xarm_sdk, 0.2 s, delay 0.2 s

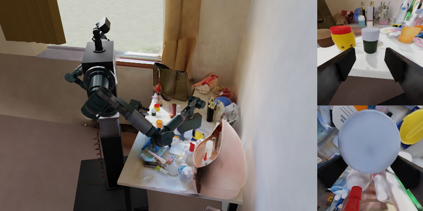R 501 -217 105, -1 0 -100, 94 34 -1, 76. L 278 200 24, 93 -26 -27, -27 -96 0, 50. Camera 149 -1369 1162, 11 82 -56, 99 -14 0
right.set_servo_cartesian([500.7, -216.7, 105.4, -179.6, 0.0, 109.6])
right.set_gripper_position(812)
left.set_servo_cartesian([278.2, 199.6, 24.3, -179.6, -74.2, -15.9])
left.set_gripper_position(534)

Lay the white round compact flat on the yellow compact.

right.set_servo_cartesian([588.3, -148.8, 79.0, -179.9, -0.1, 101.5])
right.set_gripper_position(770)
left.set_servo_cartesian([280.2, 199.5, 25.0, -180.0, -74.7, -15.6])
left.set_gripper_position(520)
